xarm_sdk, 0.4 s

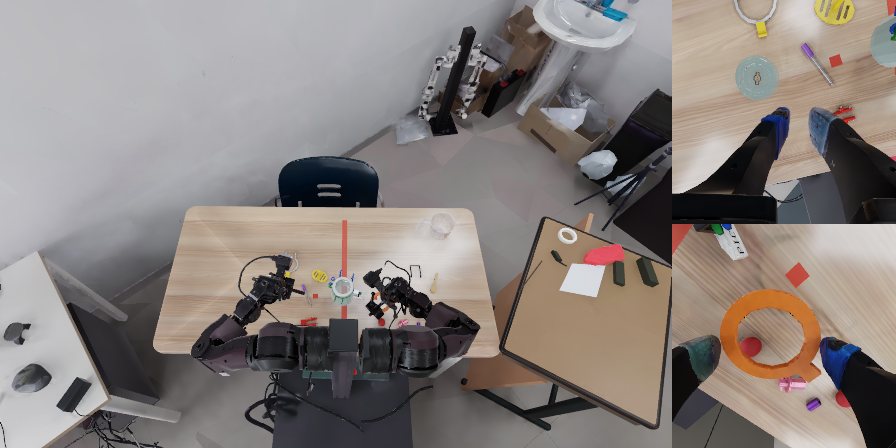R 246 -126 83, 15 15 -98, 72 -70 1, 72. L 261 194 185, 41 -12 -91, -27 -96 1, 14. Camera -195 22 1337, 51 1 -86, 2 -100 0
right.set_servo_cartesian([246.0, -125.5, 83.3, 179.6, -12.2, 46.0])
right.set_gripper_position(673)
left.set_servo_cartesian([260.9, 193.7, 184.8, 179.7, -25.0, -15.3])
left.set_gripper_position(134)

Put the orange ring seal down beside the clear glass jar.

right.set_servo_cartesian([217.2, -84.3, 72.5, 179.7, -11.0, 35.8])
right.set_gripper_position(295)
left.set_servo_cartesian([261.0, 193.7, 184.9, 179.7, -25.0, -15.3])
left.set_gripper_position(128)
